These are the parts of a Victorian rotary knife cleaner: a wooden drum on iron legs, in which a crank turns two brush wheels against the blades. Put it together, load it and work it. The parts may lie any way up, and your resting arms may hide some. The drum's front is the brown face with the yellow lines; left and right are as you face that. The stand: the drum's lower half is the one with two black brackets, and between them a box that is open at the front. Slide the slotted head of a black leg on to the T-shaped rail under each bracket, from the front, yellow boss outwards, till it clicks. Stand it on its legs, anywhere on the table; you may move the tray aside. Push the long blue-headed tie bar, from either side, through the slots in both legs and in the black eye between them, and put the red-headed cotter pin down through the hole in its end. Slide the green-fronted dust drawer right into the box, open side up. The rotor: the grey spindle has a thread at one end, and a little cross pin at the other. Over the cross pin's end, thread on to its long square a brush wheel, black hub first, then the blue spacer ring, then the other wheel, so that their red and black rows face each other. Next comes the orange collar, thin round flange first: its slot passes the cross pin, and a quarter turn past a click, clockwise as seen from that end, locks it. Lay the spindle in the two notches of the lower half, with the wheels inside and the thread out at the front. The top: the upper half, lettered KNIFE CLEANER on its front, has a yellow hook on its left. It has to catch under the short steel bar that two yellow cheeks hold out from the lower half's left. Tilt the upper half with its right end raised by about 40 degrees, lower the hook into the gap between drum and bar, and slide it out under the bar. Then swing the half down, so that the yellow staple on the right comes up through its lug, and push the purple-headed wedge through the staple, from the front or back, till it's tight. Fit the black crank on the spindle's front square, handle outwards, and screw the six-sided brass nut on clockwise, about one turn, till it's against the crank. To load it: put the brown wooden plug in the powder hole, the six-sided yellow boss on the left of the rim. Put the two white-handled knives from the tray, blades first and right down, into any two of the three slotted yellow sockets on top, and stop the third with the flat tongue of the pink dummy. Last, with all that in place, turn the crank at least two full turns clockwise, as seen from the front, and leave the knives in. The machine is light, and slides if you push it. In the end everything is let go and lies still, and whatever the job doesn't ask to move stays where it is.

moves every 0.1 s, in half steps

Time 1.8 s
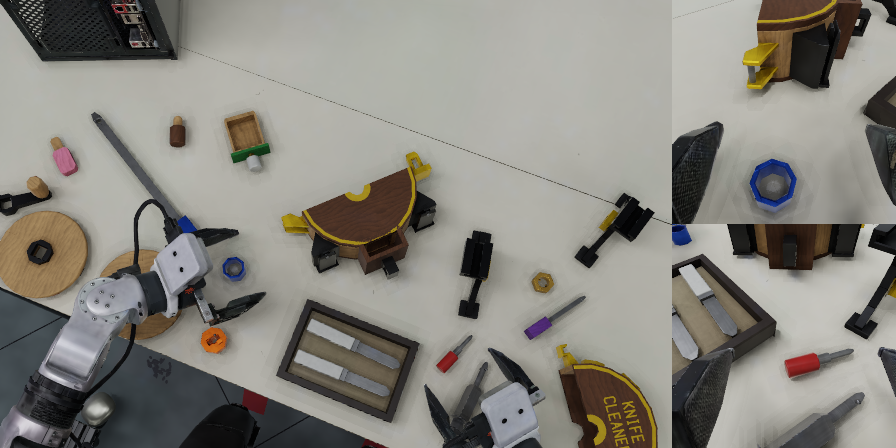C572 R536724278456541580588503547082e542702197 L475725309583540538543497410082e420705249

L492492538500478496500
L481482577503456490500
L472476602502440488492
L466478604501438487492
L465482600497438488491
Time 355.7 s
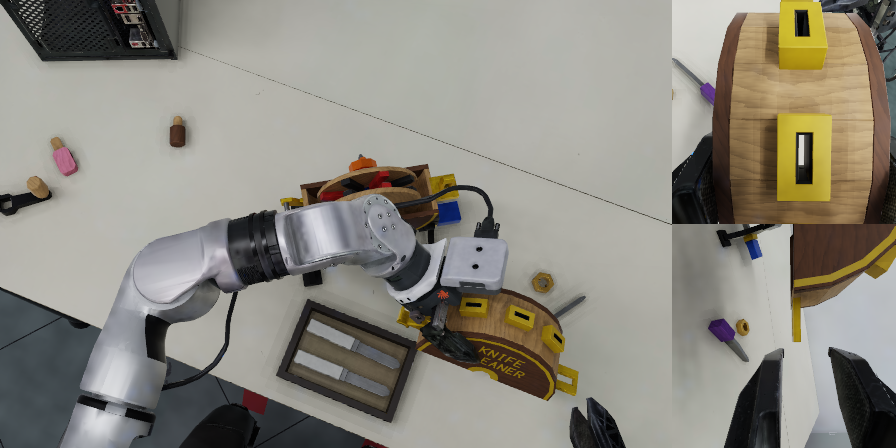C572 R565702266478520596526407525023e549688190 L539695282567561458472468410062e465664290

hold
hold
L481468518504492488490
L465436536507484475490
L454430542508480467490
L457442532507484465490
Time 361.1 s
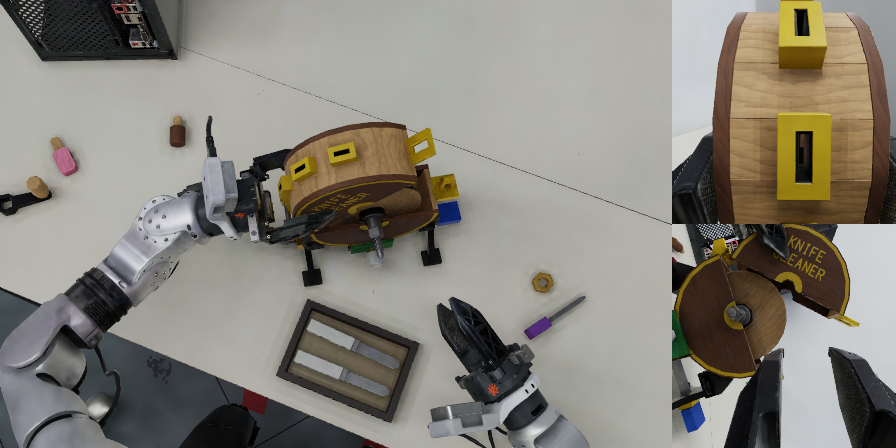C572 R528691290442483580531405503023e547703213 L500685320595475517517499401062e427694276

L499512503498500512490
L501514502498500516490
L502508499498502516490
L507506501497500519490
L510508503494500524490
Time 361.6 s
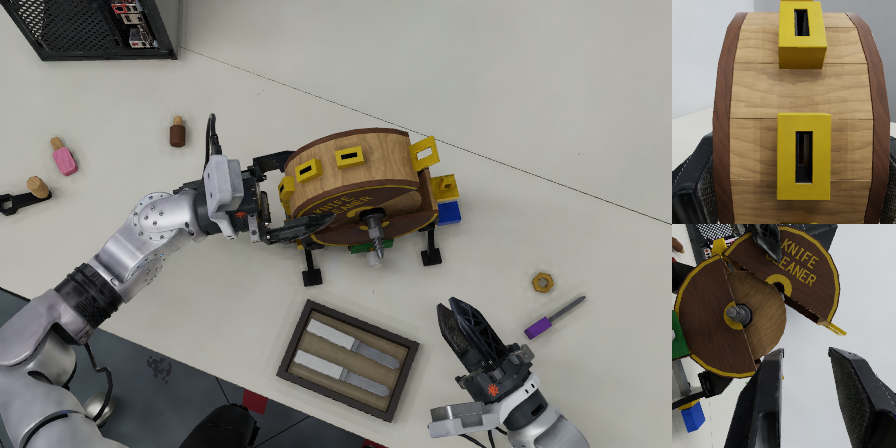C572 R528691290442483580531405503023e547703213 L500688320597484517517499401062e425691277

L512508504494500528490
L512510504495500530490
L512512504494500528490
L510514504494498528490
L510516504494498528490
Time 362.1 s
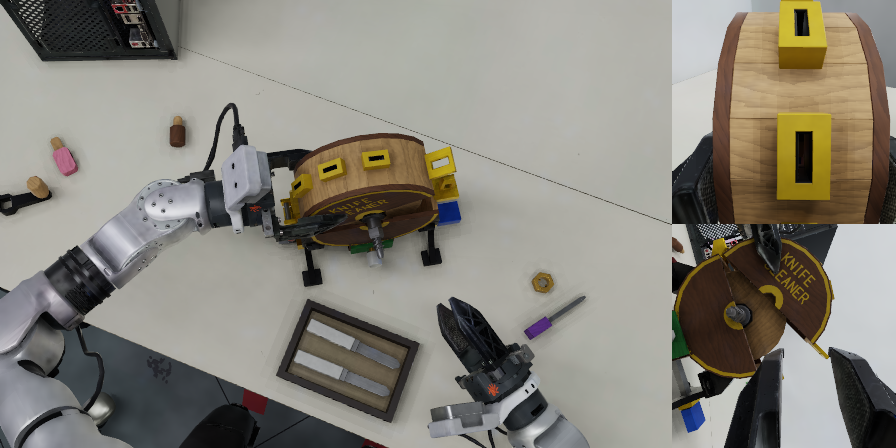C572 R528691290442483580531405503023e547703213 L503690320598508516516500401062e424684280

L509516505494498528490
L509514505494498528490
L509514505492498529490
L504510505495498519490
L500506504497498510490
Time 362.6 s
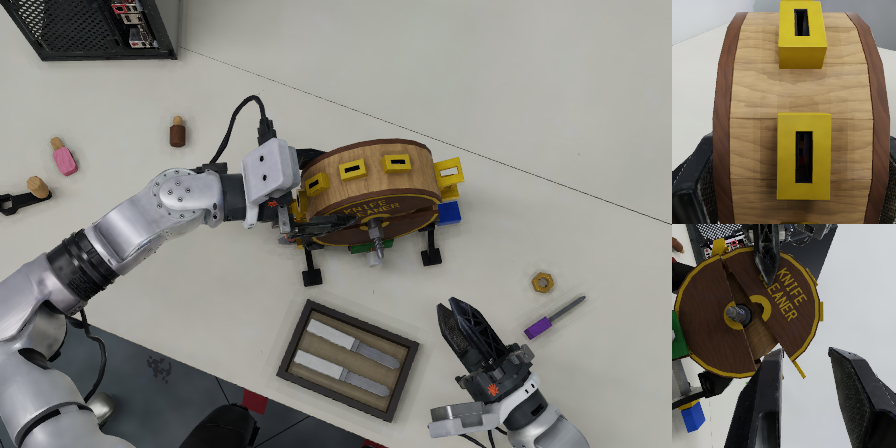C572 R528691290442483580531405503023e547703213 L506693321595526516517500401062e426680283

L498500505
L497498503
L497496503
L497496503
L498496505
L500496504
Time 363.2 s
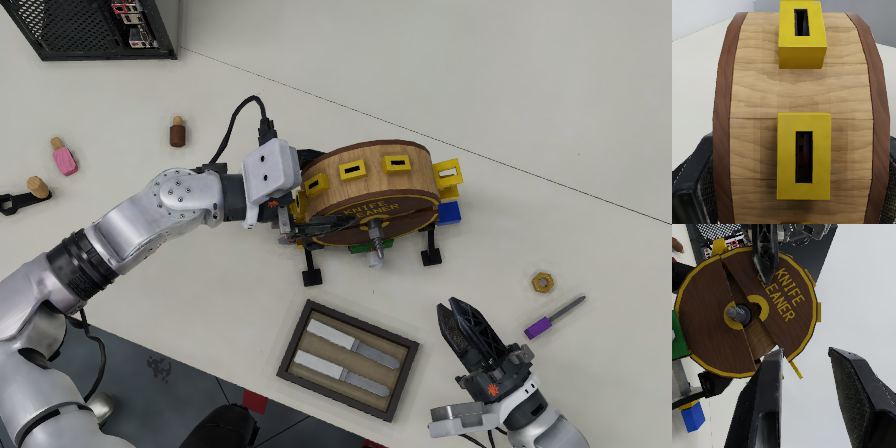C572 R528691290442483580531405503023e547703213 L506693320595527516517500401062e426679283

L500496504
L498498505
L497498503
hold
L501500502498498505490
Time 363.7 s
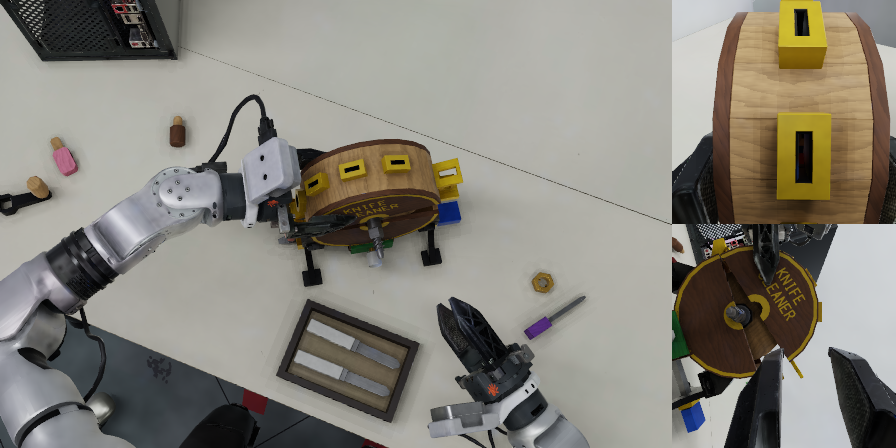C572 R528691290442483580531405503023e547703213 L505693321595528516517499401062e426679283

L501502502497498510490
L501504502496498512490
L502508499497500514490
L504510500498500516490
L504512500498500516490
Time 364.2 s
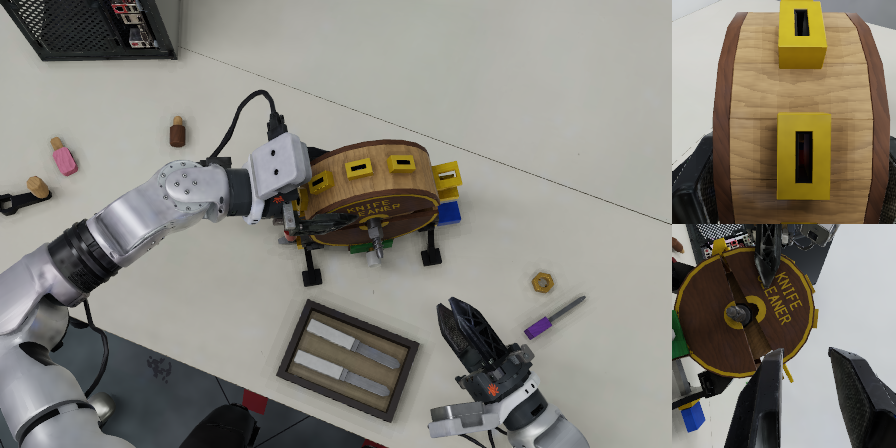C572 R528691290442483580531405503023e547703213 L506694321591537516517499402062e428676285

L504512500498500516490
L505514502498500516490
L505514502498500516490
L503514503497500514490
L503514501497500514490
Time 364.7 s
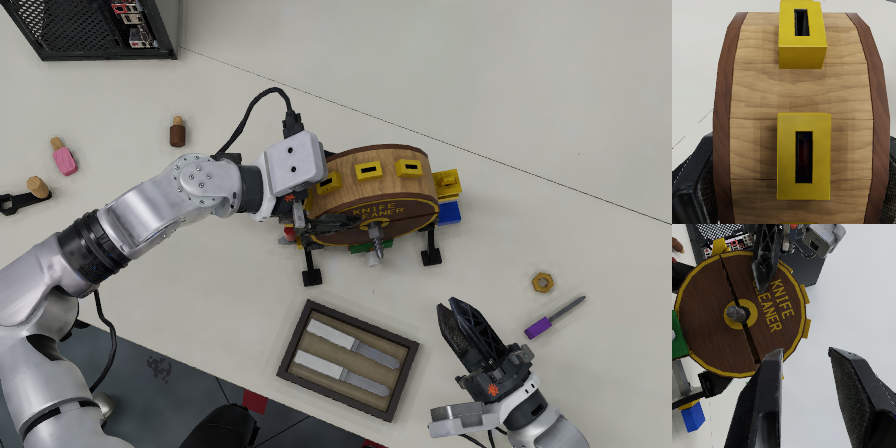C572 R528691290442483580531405503023e547703213 L507696321587547514517499401062e431674286

L503514501499500513490
L501510502499500509490
L500508500
L500506500
L500504500
L500504500
L500504500
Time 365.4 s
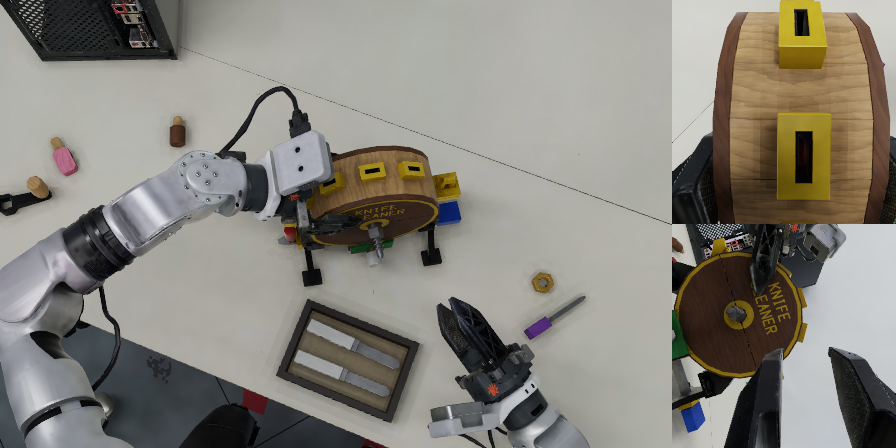C572 R528691290442483580531405503023e547703213 L507697321585551514517499401062e432673287

L500504500
L500504500
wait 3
R512512497486504482500
R523524497472508464500
R532528498464510454506
R534526499464512454506
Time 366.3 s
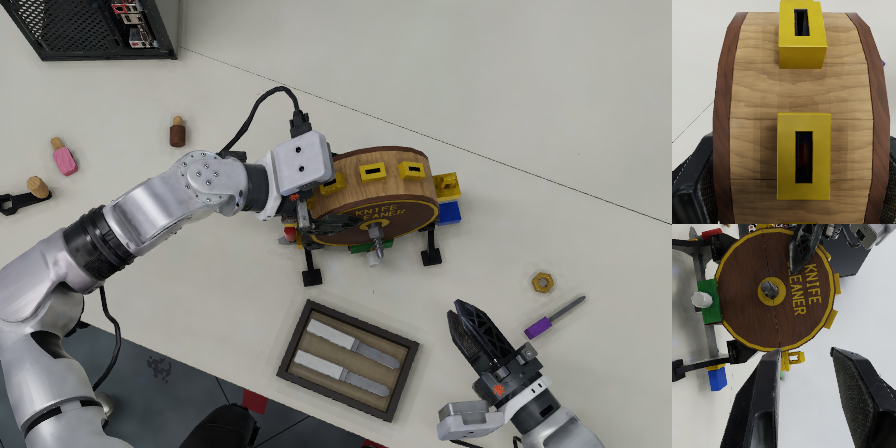C572 R532695290444510582509402518027e552697210 L507697321585551514517499401062e432673287

R536528498464512454507
R537528496464514452500
R537528496464514452505
R538524498464514452500
R538526498464514452500
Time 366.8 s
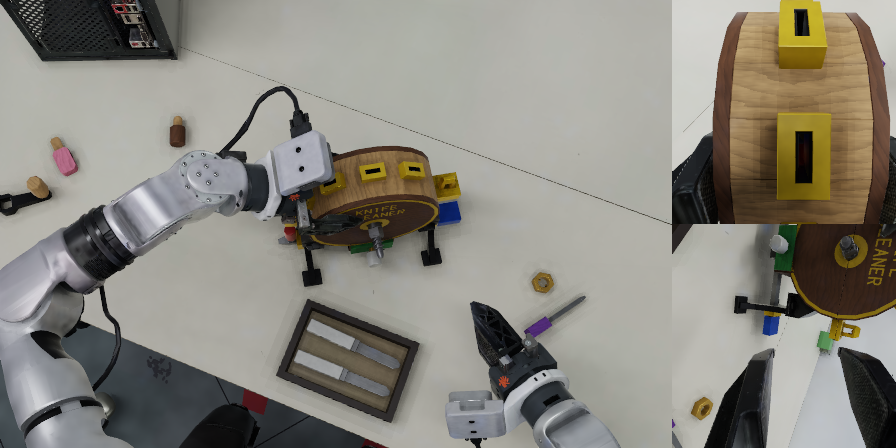C572 R538702289462551577476414545035e557688209 L507697321585551514517499401062e432673287

R539532495463514450500
R542534496462514448500
R543534495462516448500
R546538492462516448500
R548540491461516447500
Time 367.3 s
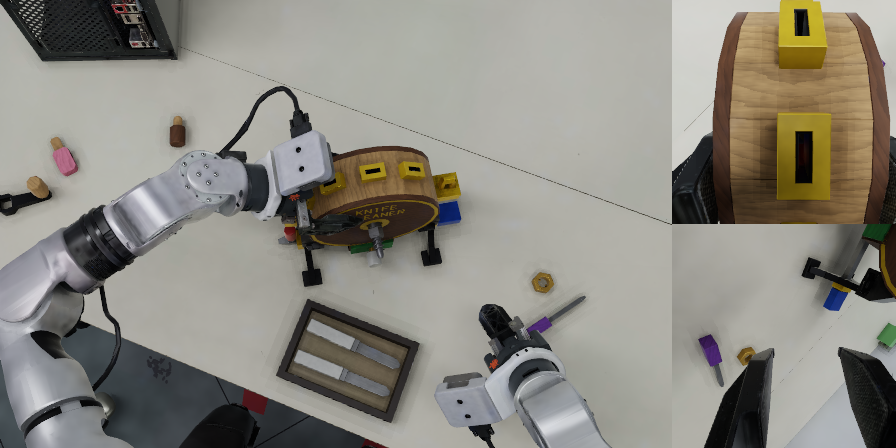C572 R545708288491579560452444567035e560682217 L507697321585551514517499401062e432673287

R551540492461516447500
R551538492461518447500
R555544491459518447500
R557544492461518445500e495486556
R556550495466516453500e495486545
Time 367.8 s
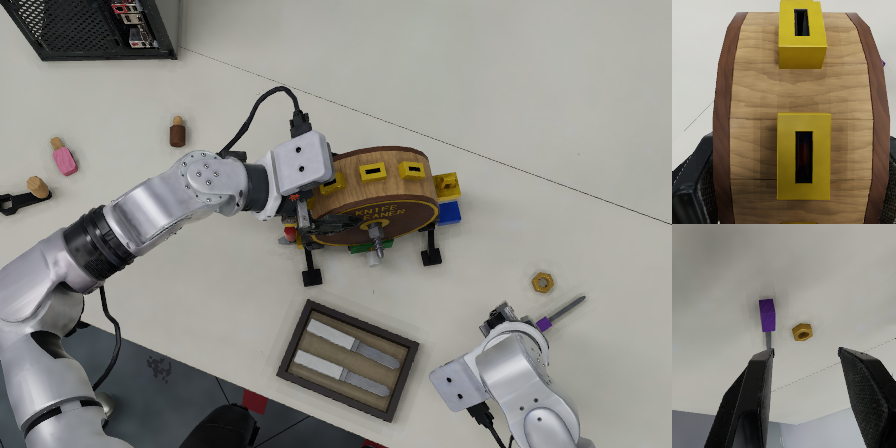C572 R552716287528589535444485582035e559681228 L507697321585551514517499401062e432673287

R552558496474514463500
R543556500485512478500
R535542507495506487500
R527518508501504493500e500494504
R517504506502504495500e503490503
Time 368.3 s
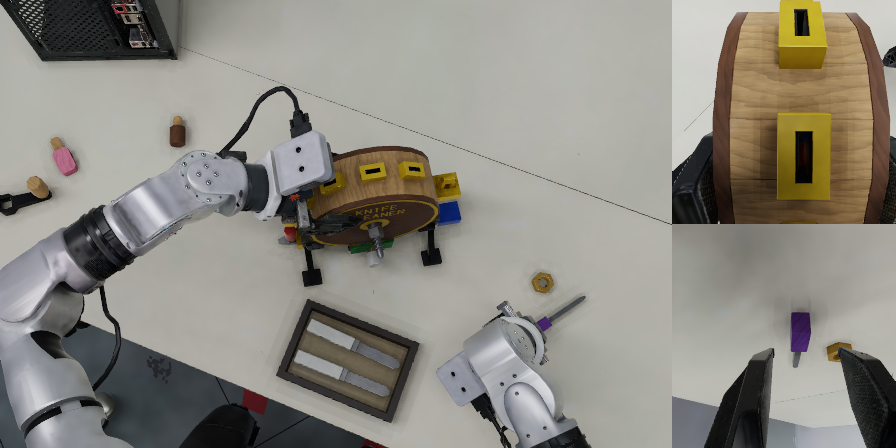C572 R558726287540588525446500584035e558681233 L507697321585551514517499401062e432673287

R512496504
R510496503
R510494503
R510492504
R510494504
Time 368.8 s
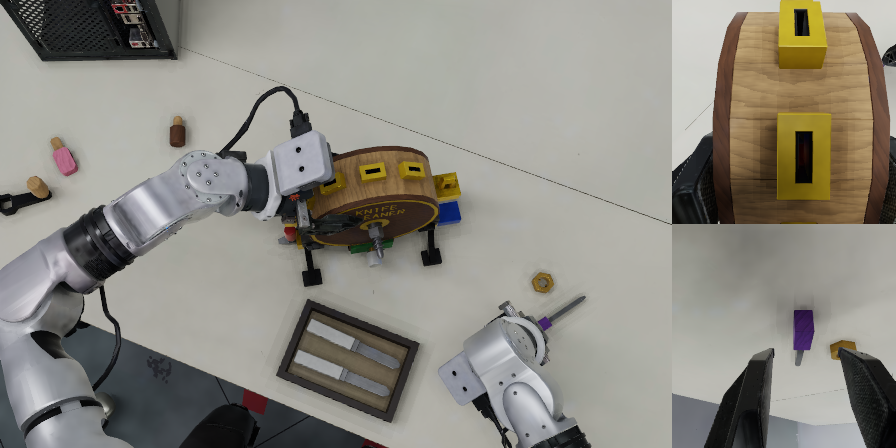C572 R559726287541588525447501585035e558681233 L507697321585551514517499401062e432673287

R508494503
R505496502
R501496502
hold
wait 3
R513516510
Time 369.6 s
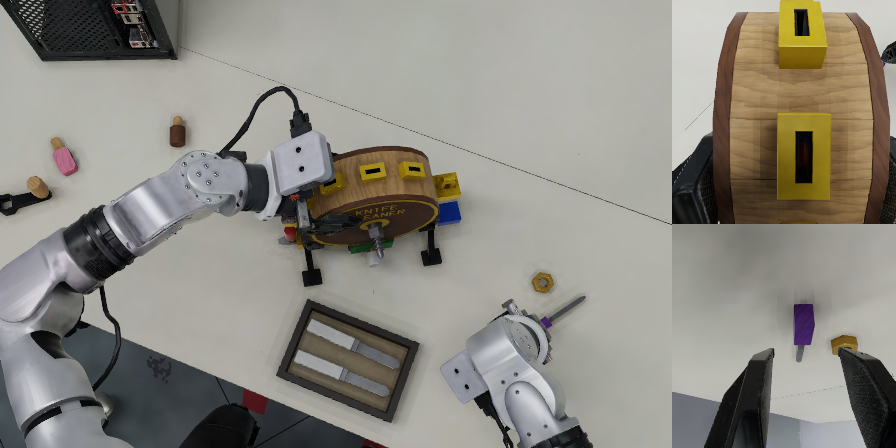C572 R560726288541587525448500586035e558681233 L507697321585551514517499401062e432673287

R525532520
R529540519
R524540512
R516532507
R511526506
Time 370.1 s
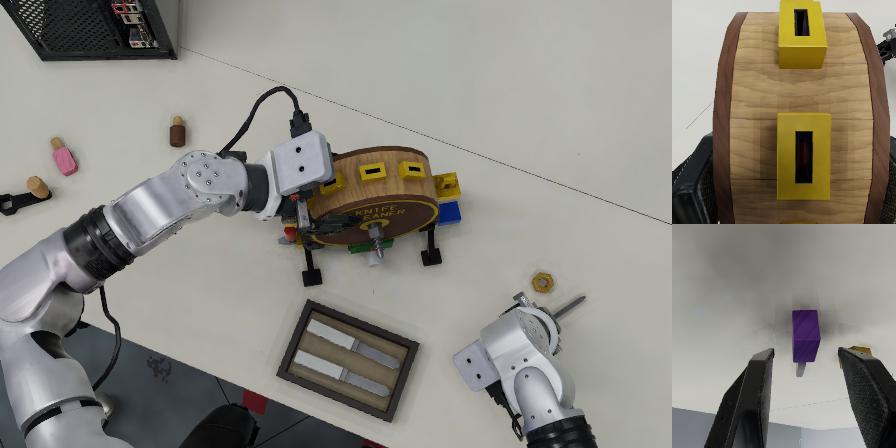C572 R564733291541588526449499586035e557682235 L507697321585551514517499401062e432673287

R508520503
R508520503
R504514500
R502508499
R499504498499496498465
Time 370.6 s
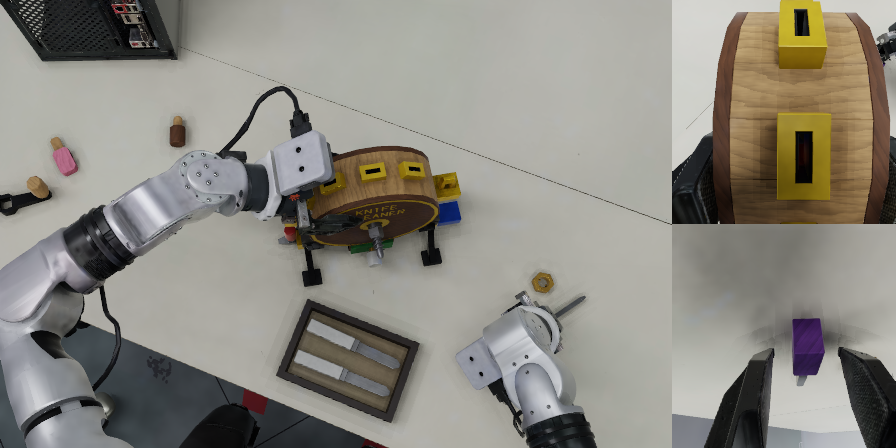C572 R565735292541587526449499586028e556683236 L507697321585551514517499401062e432673287

R501504497499496498465
R501504497499498498480
R502506495497498499487
R500504496497500499487
R501504497497500499487
R501504497
R499504498
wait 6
R490458502500488500490
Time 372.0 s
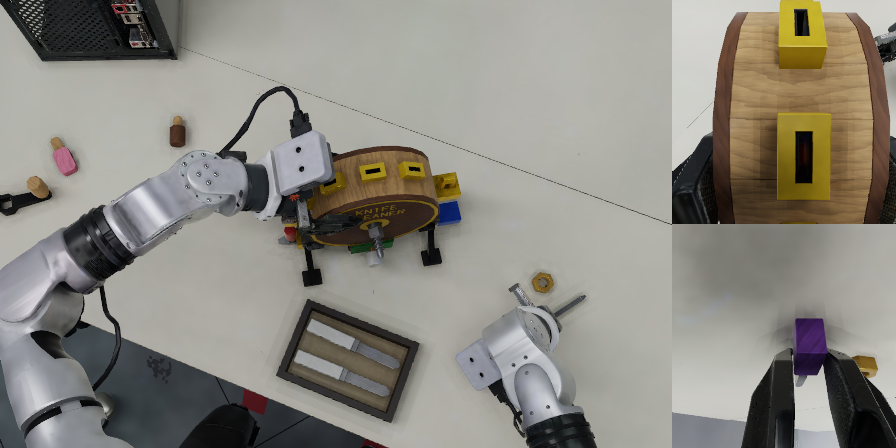C572 R566734292542587526447500585014e557682236 L507697321585551514517499401062e432673287

R480414504500476500490
R458402508501456502490
R442418512501444504490
R437438510500436504490
R437444510500436504490
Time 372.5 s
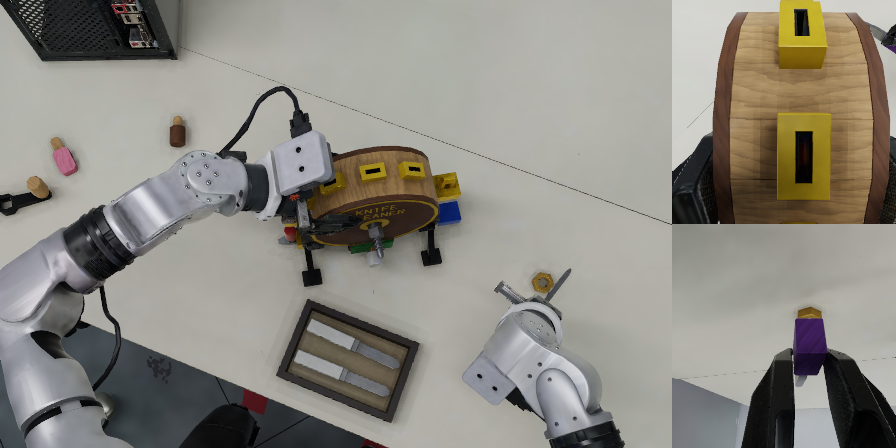C572 R558718293532587538421502561014e560673233 L507697321585551514517499401062e432673287

R439448509500436504490
R441450509500436504490
R443450508500436504490
R445450507499438503490
R445450509499438503490
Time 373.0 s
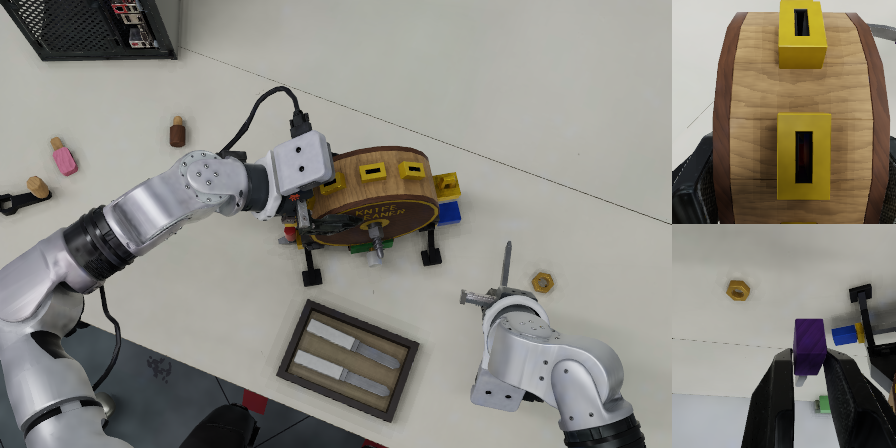C572 R546707295509587548401501516014e559666236 L507697321585551514517499401062e432673287

R447452513499438503490
R451458522499446503490
R457464528500454500490
R473478535500474500490
R490488539500490500490
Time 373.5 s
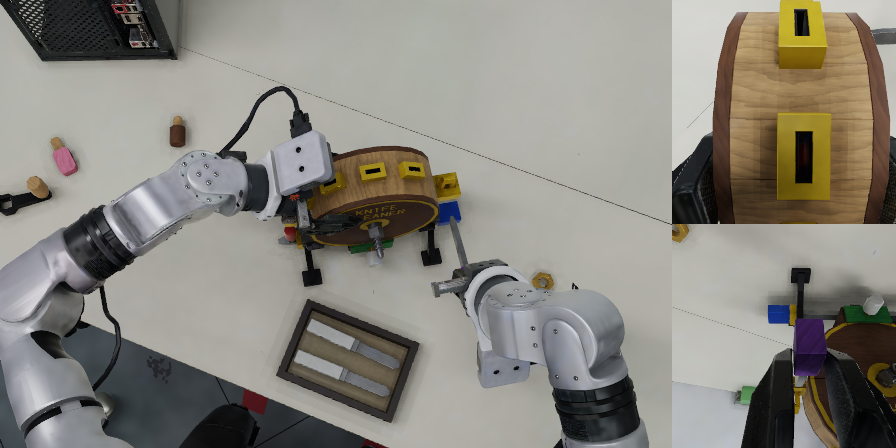C572 R536701301491588546402500481014e555662244 L507697321585551514517499401062e432673287

R498494527e487484516
R502492514e496484501
R500494506
R495496504
R496492506
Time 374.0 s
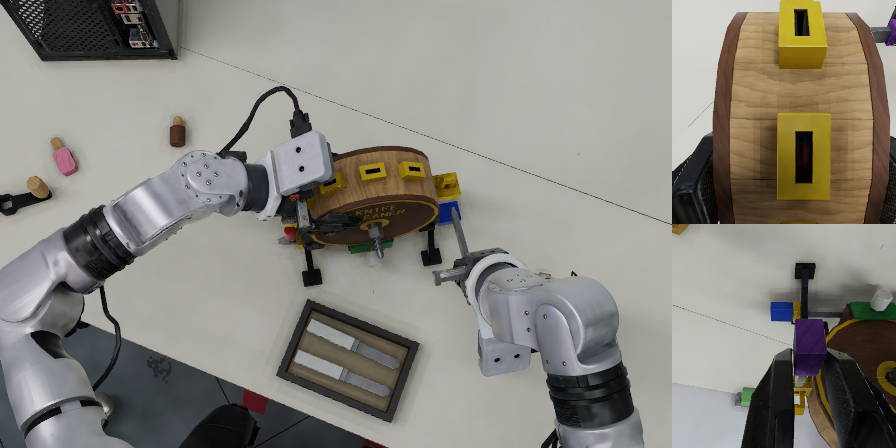C572 R537701303491589546402500481014e554661246 L507697321585551514517499401062e432673287

R496490506
R497492503
R499496503
R498498501
hold
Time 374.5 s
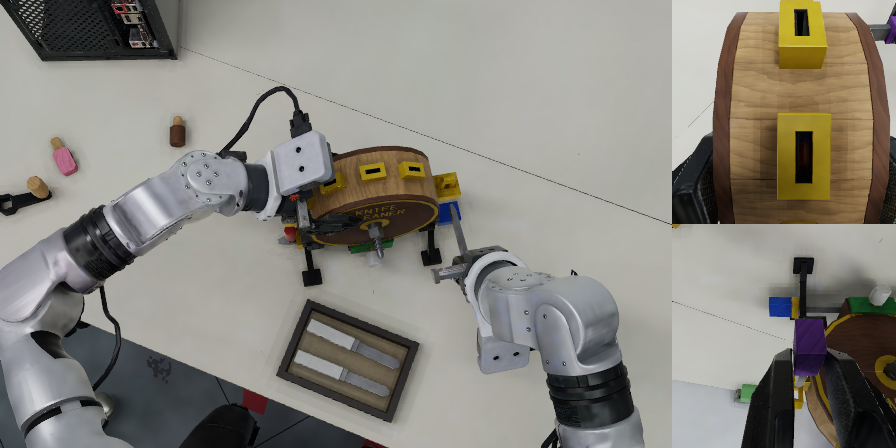C572 R536700303491588547402500481014e554660246 L507697321585551514517499401062e432673287

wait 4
R498498505502500499490
R498498512504502500490
R496498517
R494500517504504500490
R496502517
R496502517e492484507
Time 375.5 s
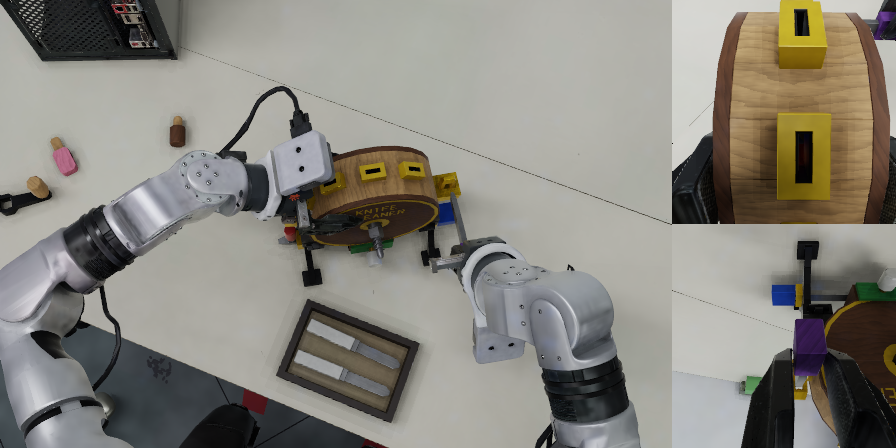C572 R536699307492586550401501483014e553660248 L507697321585551514517499401062e432673287

R496504517e489482511
R500508515
R502512514
R498508516
R500504517
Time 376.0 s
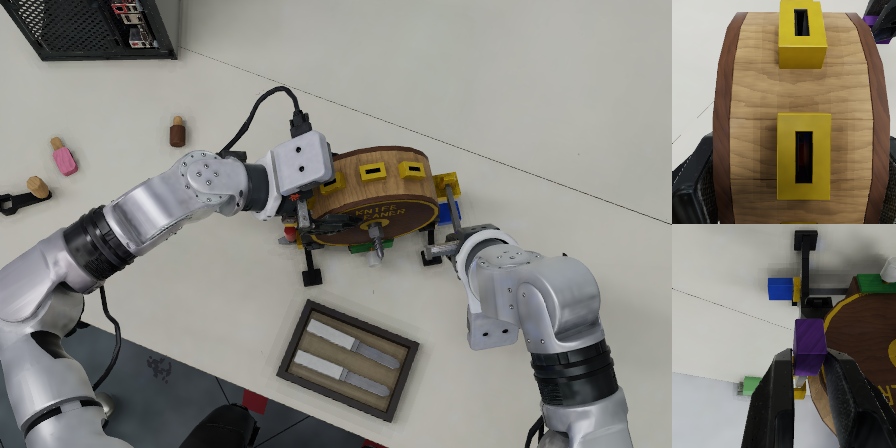C572 R535700310492587549401500483014e550658250 L507697321585551514517499401062e432673287

R499502520
R499502520
R497502520
R497502520
R499502520
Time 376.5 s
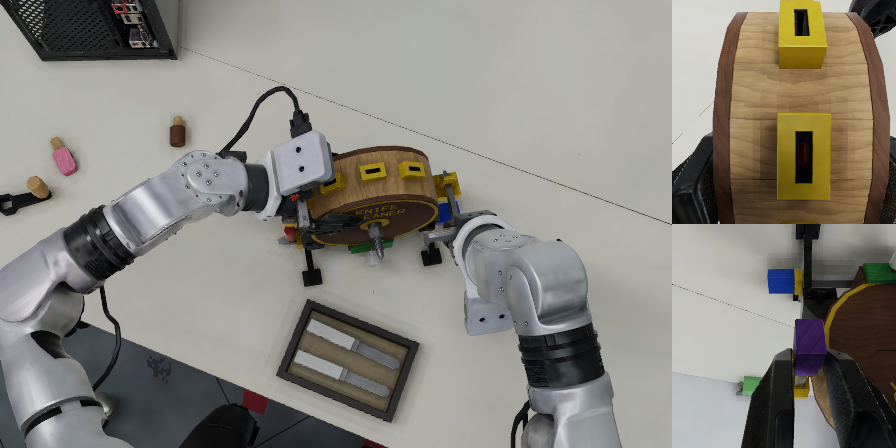C572 R534701313492587549401500484014e547658253 L507697321585551514517499401062e432673287

R499500518e483486511
R499500518e483484511
R497502520
R496502523
R497500520
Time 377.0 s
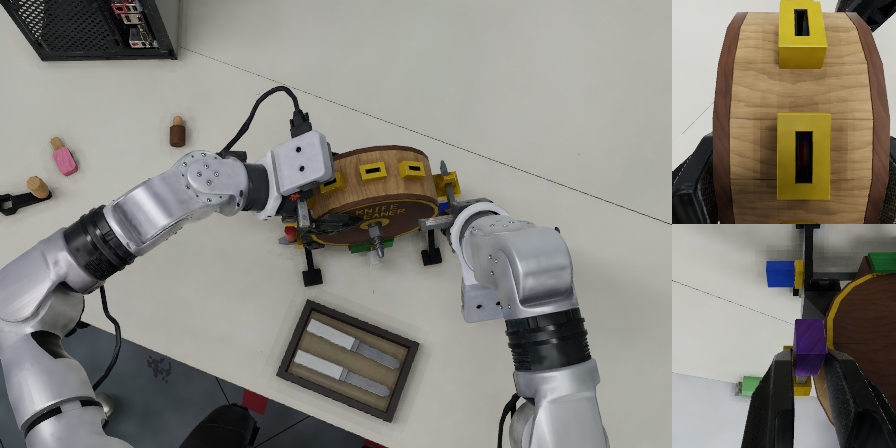C572 R534701317492587549401500484014e544656255 L507697321585551515517500401062e432673287

R498502522
R498502522
R497502525
R499502520 L500502494
R500502522 L501502493
